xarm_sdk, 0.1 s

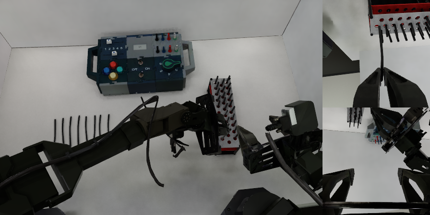R 168 -247 385, 79 22 -57, -23 97 6, 71. L 227 -224 221, 4 -65 -76, 99 -6 11, 3. Camera -31 -39 931, 43 -2 -90, -9 -100 -2
right.set_servo_cartesian([167.7, -247.1, 385.5, 173.9, 55.0, -171.6])
right.set_gripper_position(850)
left.set_servo_cartesian([226.6, -224.4, 220.8, 172.1, 39.8, 81.7])
left.set_gripper_position(35)

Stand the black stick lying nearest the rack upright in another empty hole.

right.set_servo_cartesian([167.6, -247.1, 385.6, 173.9, 55.0, -171.6])
left.set_servo_cartesian([228.9, -238.8, 225.9, 174.6, 41.3, 84.9])
left.set_gripper_position(0)
